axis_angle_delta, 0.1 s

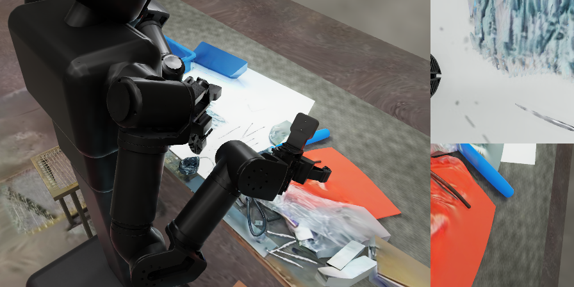R 368 -347 176, 78 20 -59, 24 -97 -1, 94. L 272 0 15, 0 0 -100, 34 -94 0, 3. Camera -264 -718 924, 46 54 -70, 76 -65 0

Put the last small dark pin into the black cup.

left position: 0.0 -0.1 2.7; rotation: -0.08 -0.80 0.60 0.1; gripper: 0.0
